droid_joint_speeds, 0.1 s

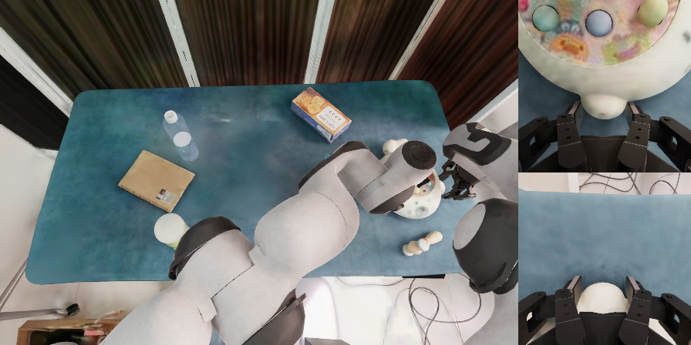R joints -22 43 -11 -97 15 134 -1, 561 -580 24, -4 9 -100, -100 -9 4, 50. L joints -47 59 -5 -68 5 135 -37, 511 -359 40, 8 -12 -99, -86 -50 -1, 49. Camera 199 -22 869, 41 4 -91, 7 -100 -2

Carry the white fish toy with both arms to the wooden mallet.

[-0.01, 0.06, 0.01, 0.04, 0.00, 0.02, -0.02, 0.39, 0.00, 0.07, 0.00, 0.07, 0.00, -0.02, 0.01, 0.50]
